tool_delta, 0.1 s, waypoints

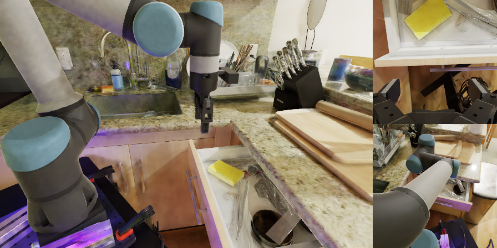R 45 251 489, -1 100 0, 13 0 -99, 85. Camera 513, 0 46 89, 100 0 0

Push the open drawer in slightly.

R526534580500499499500
